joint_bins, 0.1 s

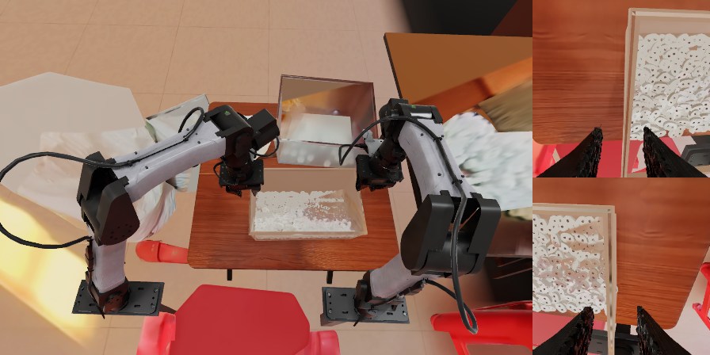R joints -3 93 79 -80 -6 -6, 267 -305 137, -7 12 -99, 4 -99 -12, 35. L joints -49 116 106 -78 8 -52, 244 -3 133, -8 -12 -99, 5 -99 12, 35. Camera -102 -46 836, 48 -1 -88, 3 -100 2

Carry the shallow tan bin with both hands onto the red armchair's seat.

128 128 129 127 128 127 94 128 128 128 128 128 128 96
